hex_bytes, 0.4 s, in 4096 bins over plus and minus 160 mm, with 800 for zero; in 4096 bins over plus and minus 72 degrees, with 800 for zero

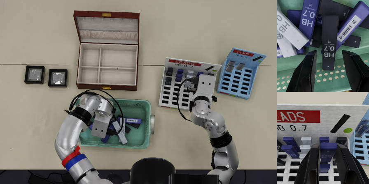R 218 1217 395, 14 50 86, 99 -1 -16, 19. L -117 1315 290, -5 100 3, -96 -5 26, 34. Camera 1367, 0 96 28, 100 0 0

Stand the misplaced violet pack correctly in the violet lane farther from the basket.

77A7FD844800800800EB78027FD829800800800943
